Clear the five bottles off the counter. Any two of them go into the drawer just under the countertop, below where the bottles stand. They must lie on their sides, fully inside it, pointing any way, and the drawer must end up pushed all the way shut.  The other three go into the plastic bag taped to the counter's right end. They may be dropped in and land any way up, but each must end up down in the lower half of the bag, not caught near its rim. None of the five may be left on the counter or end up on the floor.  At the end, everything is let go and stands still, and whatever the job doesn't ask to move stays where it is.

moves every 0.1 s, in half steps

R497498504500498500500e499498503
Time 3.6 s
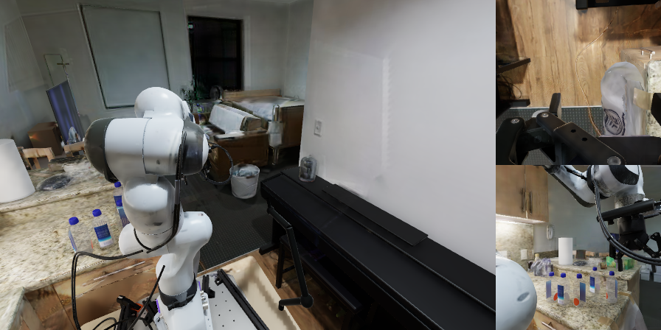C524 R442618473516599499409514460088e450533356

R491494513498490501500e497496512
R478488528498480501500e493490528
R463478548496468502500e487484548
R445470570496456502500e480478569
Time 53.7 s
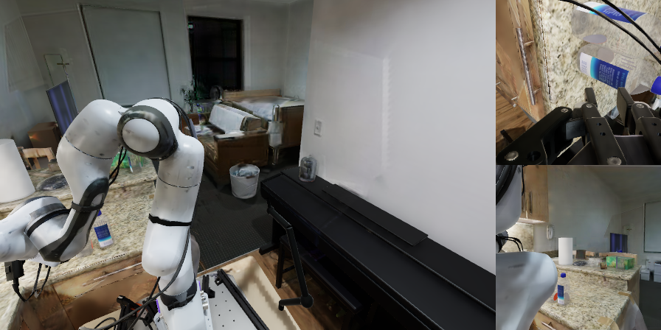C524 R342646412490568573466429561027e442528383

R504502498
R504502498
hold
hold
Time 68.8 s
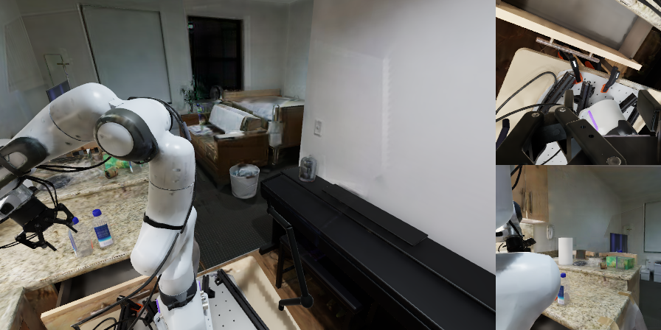C524 R350630395539591513553466578065e436528379

R496496502
hold
hold
hold
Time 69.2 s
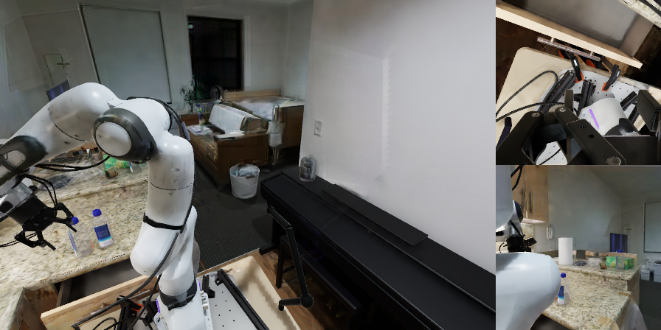C524 R349629395540591512553466578065e435528380

hold
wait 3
R499500503496504502500e500500500
R492504511490522502500e487500506
R479510525478546504500e470502516
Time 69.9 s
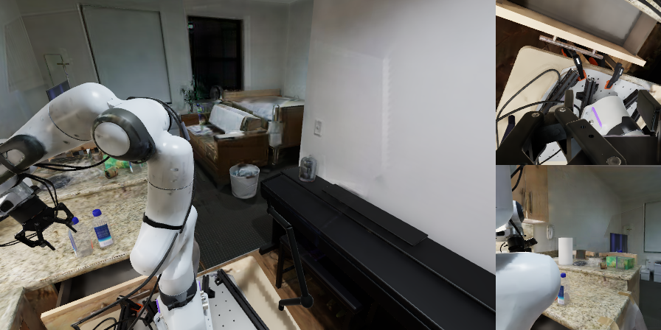C524 R349630395540591507557469576065e434529380

R459514548468574506500e450506530
R438514575460600508500e431510546
R417512605453618509500e420514564
R403508636450628510500e418520579
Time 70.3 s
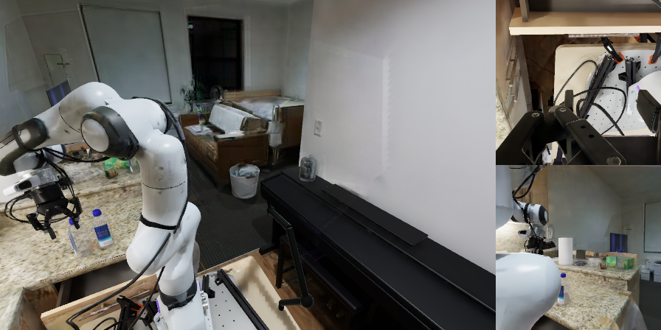C524 R342630406529590468588488546065e428529386

R400500664451628512500e425524589
R407496683455622512500e437528592
R422492682462610509500e453528588
R441490661468590508500e468526577
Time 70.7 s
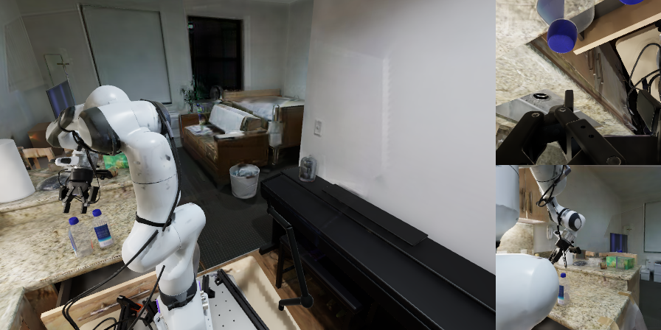C524 R331628433492579439599501488065e420532398

R457492615478564504500e481520558
R470498558488536499500e487512533
R476502516495518494500
R481502491498508492500
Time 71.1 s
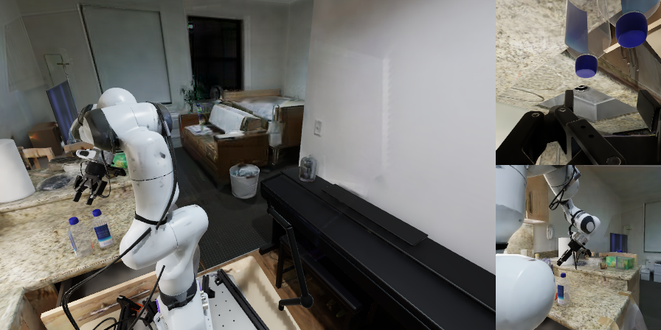C524 R328627445477574436595503468065e418534404

R485502487499504494500
R492504493500504496500
R496506497500504496500
R497506499500504496500
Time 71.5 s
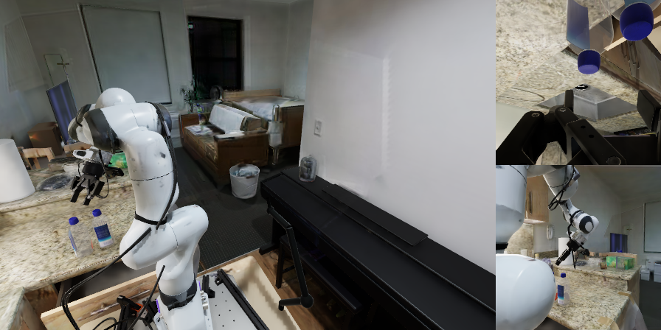C524 R327627443477574436595501468065e418535404

R498506501
R499506503
R499504503
R502504504
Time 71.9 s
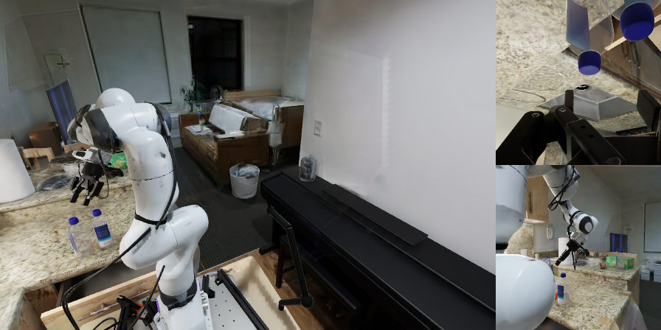C524 R326627443477574436594500467065e417535405

hold
hold
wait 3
R495522489
R489542481
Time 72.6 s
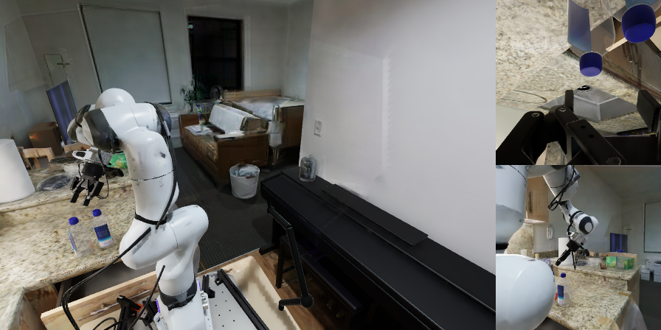C524 R326628444477574437594500466065e417535405

R484562470
R482572462
R479576459
R479572459
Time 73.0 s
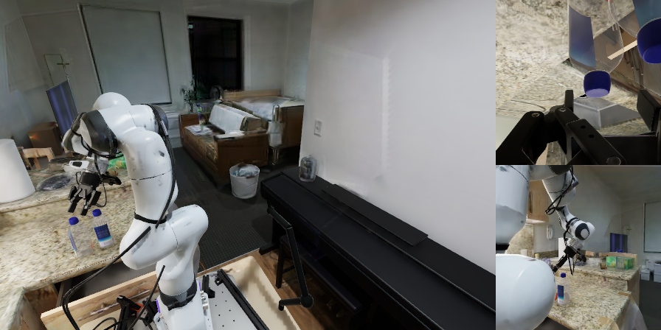C524 R323638440479575437594498466065e414536406

R484548470
R489532476
R492520484
R494510487501500506460
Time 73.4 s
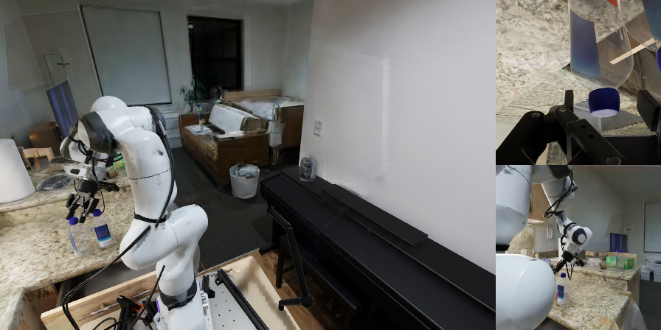C524 R322644437479575437594498467065e412537407

R495506489501500506460
R495502489498500505460
R497500488498500505460
R498500490498500505460
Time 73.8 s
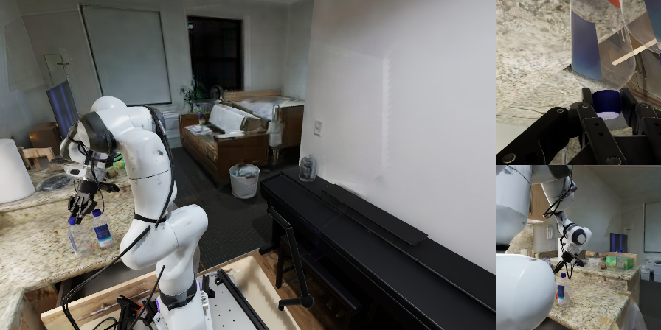C524 R321645437479575437594498466032e412537407

R498500490498500505467
R500500491500498504469
R501500493499498503469
R503500496501500502469
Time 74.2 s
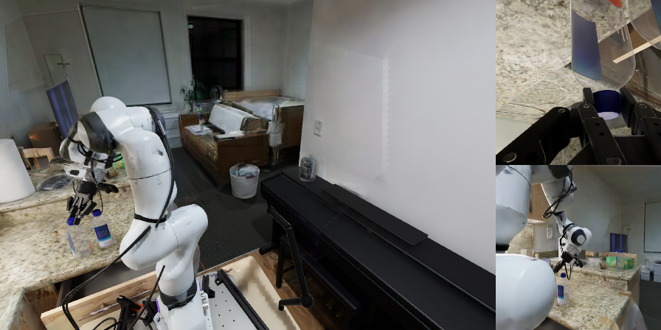C524 R320645436478574437594500467031e412537407

R504500498
R504500498
R504500498
hold
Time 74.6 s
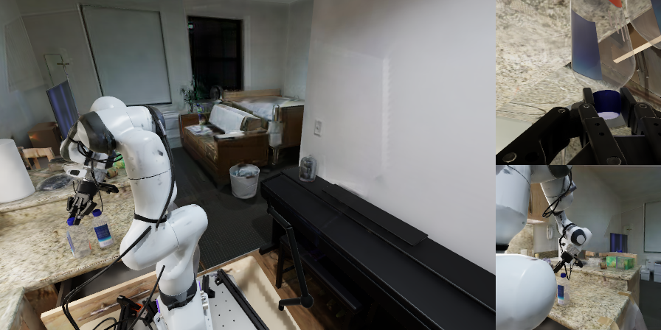C524 R321644436477574437594501467031e413537406

R502460499
R503420501
R503422501
R503434501
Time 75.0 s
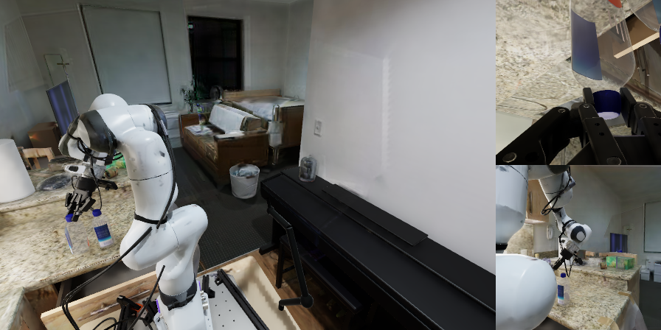C524 R321639435476574438594503467031e415535404

R503458501
R503478501497500493490
R503488501497500493490
R504490503497500493490
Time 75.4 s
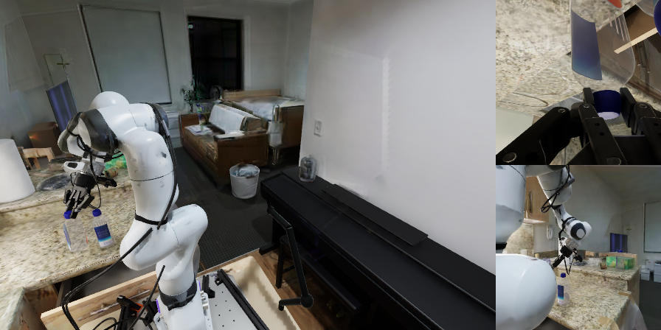C524 R321636435476574438594503466031e416534403

R503490505497498495490
R501492506
R499496507
R497500508
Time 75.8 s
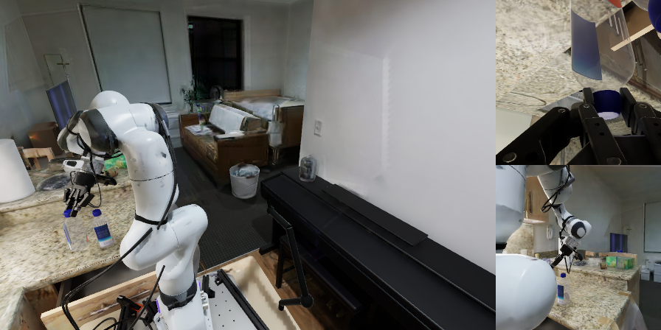C524 R321634435477574437594501467031e416534403

R498504505
R499506503
R501504502
hold
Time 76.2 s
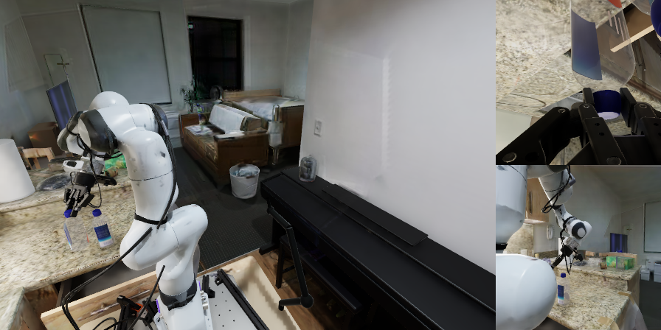C524 R321635436478574437594500467031e415535403

hold
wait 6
R499466498
R499432498
R500402500
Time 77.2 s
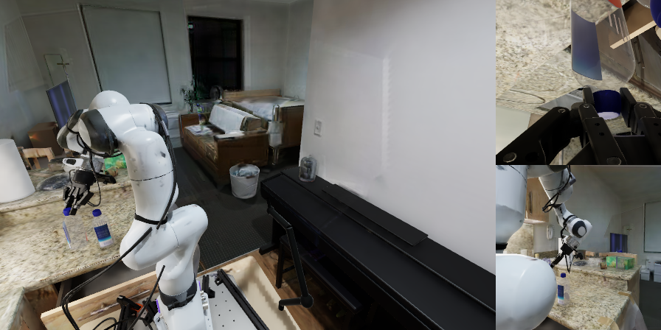C524 R321631436478574436595500468031e416535403

R502384499
R504380500
R504382498
R502420499
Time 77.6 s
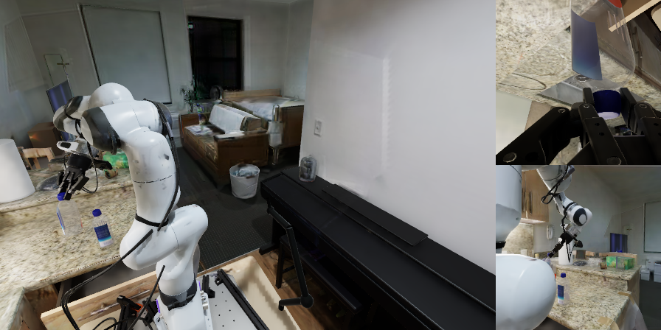C524 R321613436478574436595502469031e420533400

R501458502
R501488502
R501504502498504496490
R498506501498504496490
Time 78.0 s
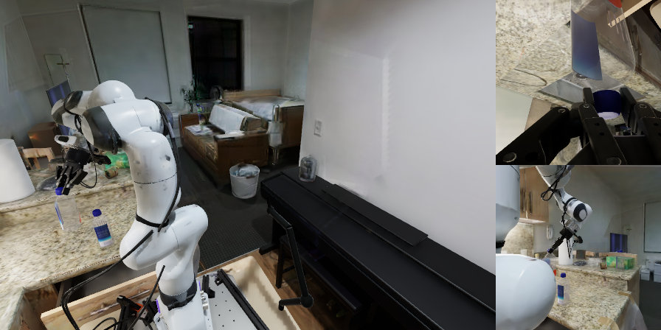C524 R321609436477574437595502468031e421532399

R498506501
R498506501
R498504501
hold
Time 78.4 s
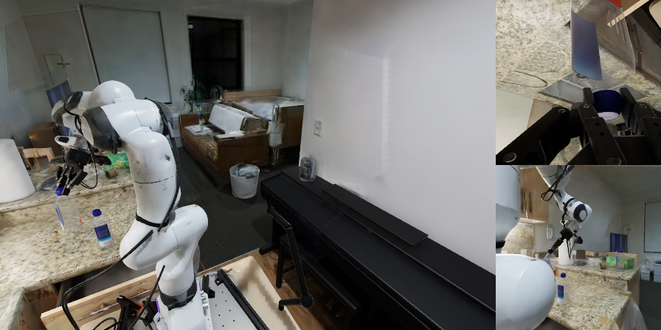C524 R321610436478574437594500467031e421532399

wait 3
R504504494502500499490e504498494
R517514474506498495490e517492479
R537532447514496487490e534484455
R564554415522494481490e560478430
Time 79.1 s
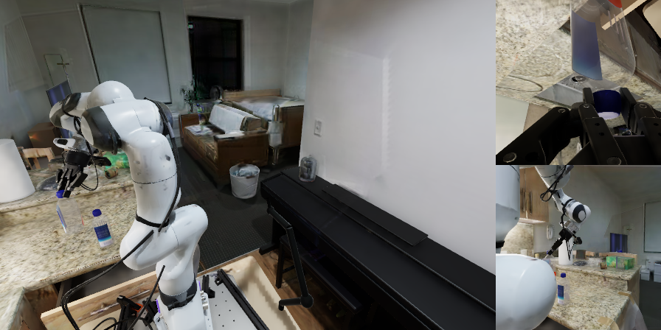C524 R323612433482576438595496469031e422532397

R590570391532494478490e588474405
R615582377541492479490e618474389
R636590376544488481490e640480383
R649594384546486485490e655490387
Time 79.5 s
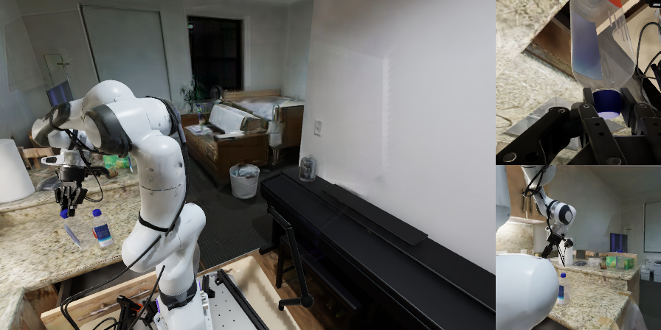C524 R336624417498587451596488474031e432529386

R652594400544486490490e658502399
R639590419542488496490e652512415
R618576440535488499490e634516432
R585554460528492502490e605518451
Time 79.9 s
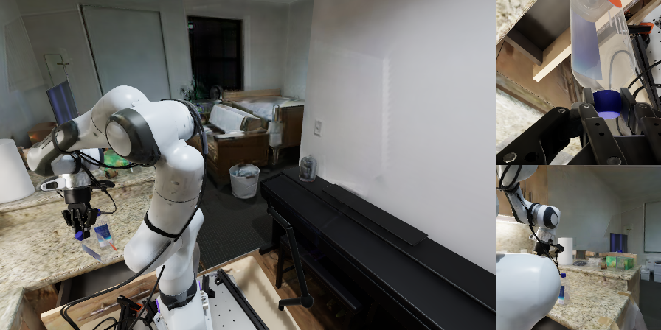C524 R355637406507594467597486479031e448529377

R552530478518496505490e572514466
R526514490511498506490
R513506499507500506490
R504504500507500506490
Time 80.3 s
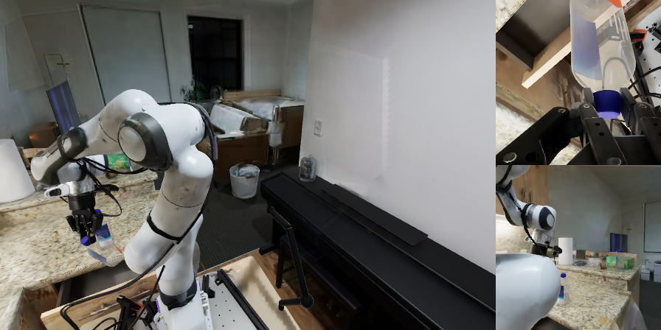C524 R359639404507595471597487480031e455530374

R503506501506500504490
R504506500506500504490
R505504497
R504502498
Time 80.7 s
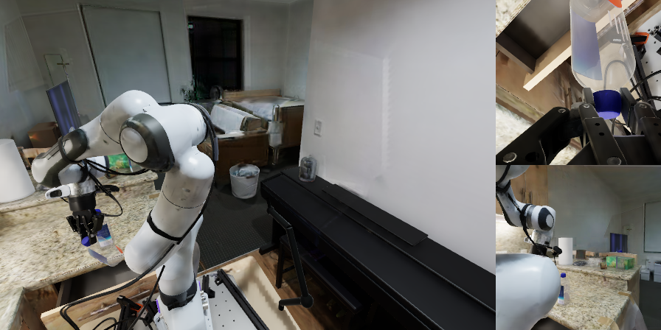C524 R359640404506596472597488480031e455530373

hold
hold
hold
hold
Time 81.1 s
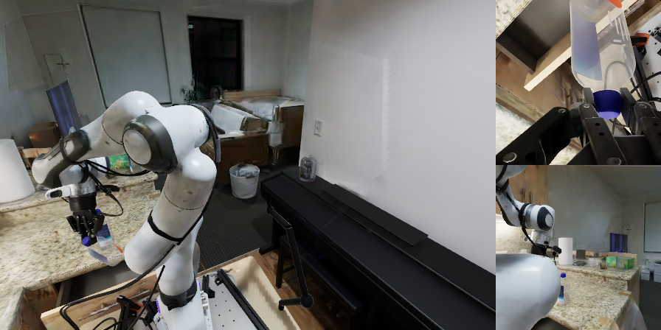C524 R360640404505596474597490479031e457531372

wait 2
R502522499502500499490
R506546499505500497490
R512566497508500494490
R514576496510500493490
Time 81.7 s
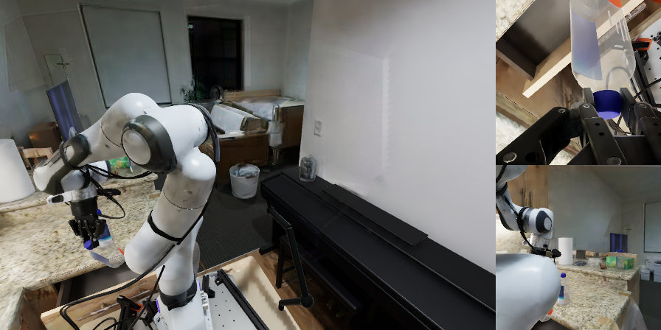C524 R361645404505597477597490479031e456530372

R514580496512500492490
R513580499512500492490
R512578501514500491490
R511578504514500491490
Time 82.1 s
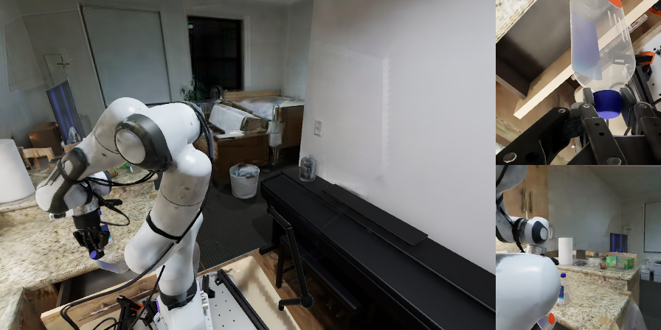C524 R363656404508598484597488478031e452530373

R508578507514500491490
R510580511515500491490
R509580514515500491490
R509580518515500489490
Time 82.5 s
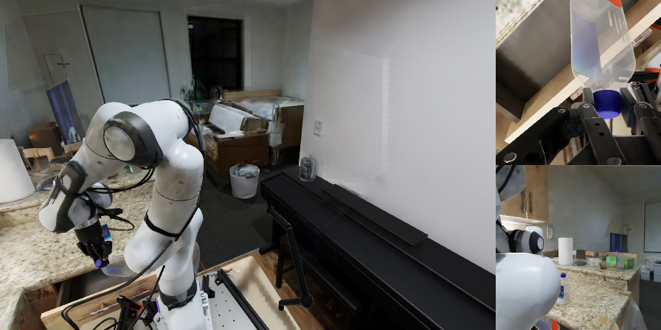C524 R364666404511599492597488478031e446529375

R510580522516502488490
R509580524518502487490
R511580528523502487490
R511582528526502485490
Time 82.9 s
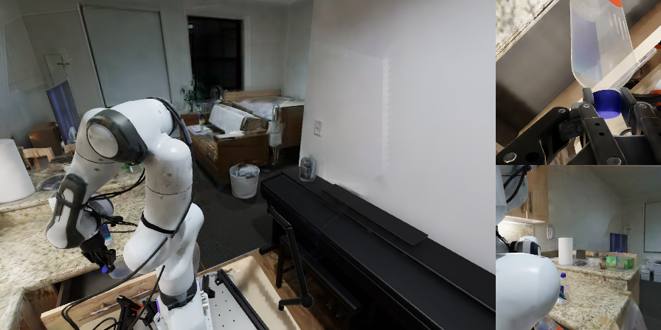C524 R366677408517598505596485476031e434529379

R514580529528502485490
R512580530529504482490
R506578532529504482490
R498578538532504483490
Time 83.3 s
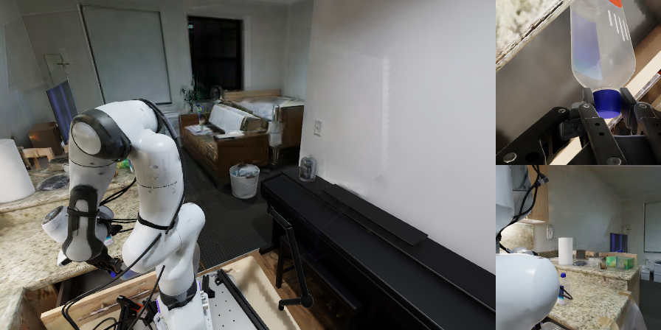C524 R369687412523595523595483474031e422530385

R491560528520504486490
R492556530520506486490
R493548537521506483490
R495544540524504484490
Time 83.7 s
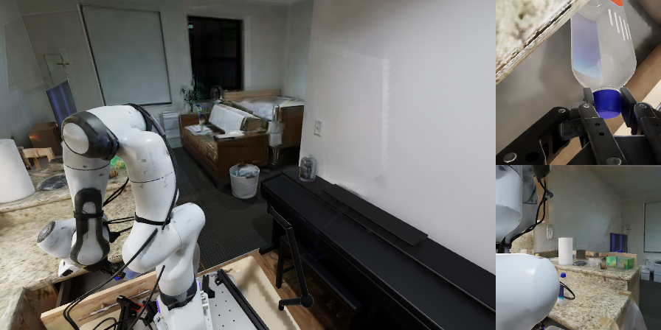C524 R369693415527591532594482472031e412534392

R496536529518504487490
R497536526516504488490
R497532526515504489490
R498530528515504489490
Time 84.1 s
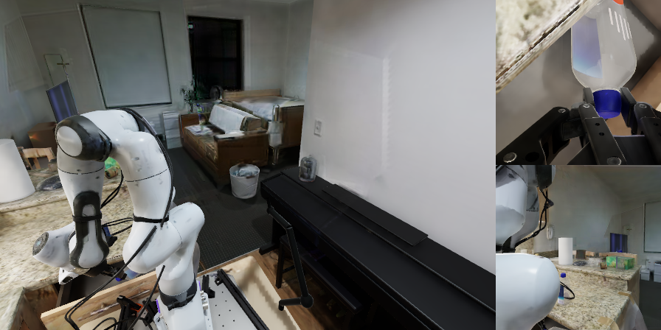C524 R368697418531586540593481469031e404537395

R499530527515504489490
R500528529513504490490
R501528526513502490490
R501528526513502490490
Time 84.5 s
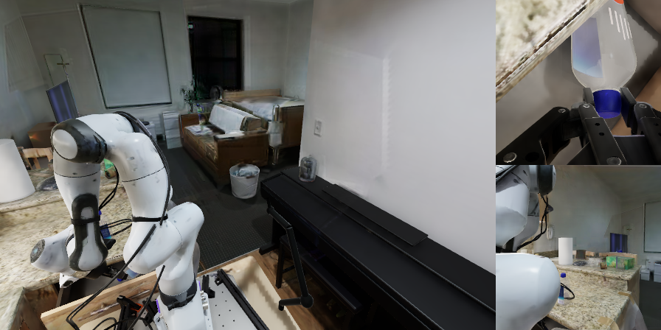C524 R368700420533583544593480468031e400540397

R501522522509502491514
R502518519507502492511
R501514517504502494511
R502510519504502494505
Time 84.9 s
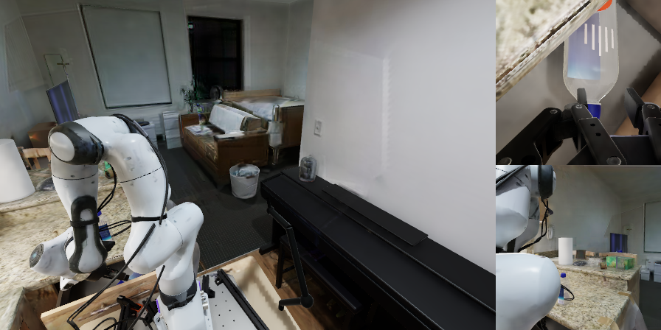C524 R368702420534582546592480467042e397542398

R501506517504502494500
R501504517504502494500
R501504513504502494500
R502504508
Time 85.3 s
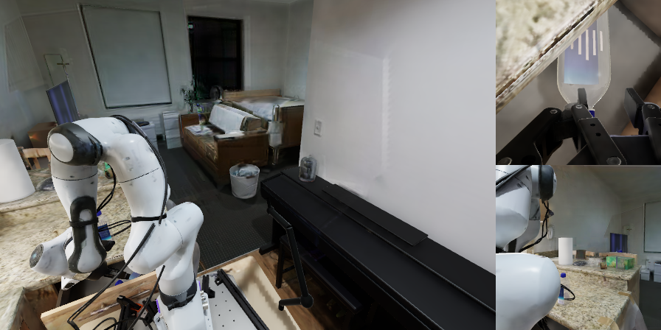C524 R368702422536581547592479466042e396543398

R502504504
hold
hold
hold
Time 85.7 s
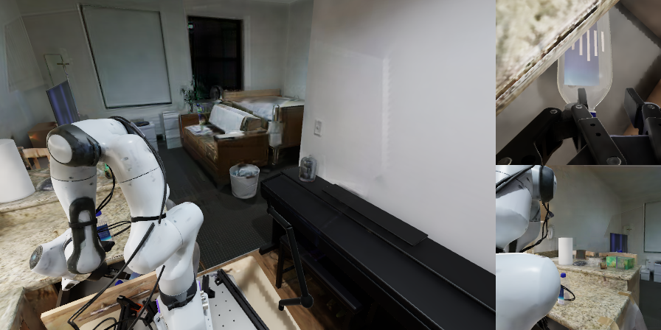C524 R368703422537580547591478466042e395544399

R500496500
R500496500
R502496499
R502496499
R502496499
R502496499
R502496499
R502496499
R502496499
R502496499
R502496499
hold
R504498498
R504498498
R504500498
